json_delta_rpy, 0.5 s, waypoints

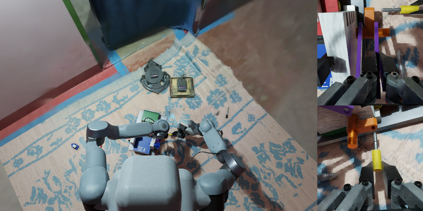R 372 -119 45, -3 73 -68, 93 -22 -28, 12. L 336 -37 118, 0 -1 -100, -24 -97 1, 5. Camera 48 -24 1555, 35 0 -94, 0 -100 0

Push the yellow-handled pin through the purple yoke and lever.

{"right": {"position": {"x": -0.5, "y": 0.0, "z": 0.0}, "grip": 0.00}, "left": {"position": {"x": 0.0, "y": 2.0, "z": -16.0}, "rotation": {"roll": 0.3, "pitch": 0.5, "yaw": 0.6}, "grip": 0.00}}
